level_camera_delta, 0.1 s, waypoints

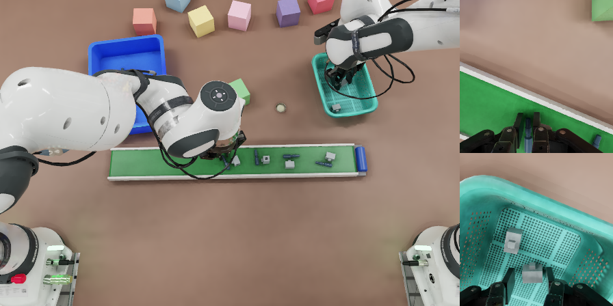R 328 1016 592, 9 98 -16, 85 0 53, 39. L -36 994 354, -1 100 1, 91 0 41, 13. Camera 1038, -2 94 34, 100 2 0

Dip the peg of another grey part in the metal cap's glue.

R500504506501499501461 L495465500498499500501
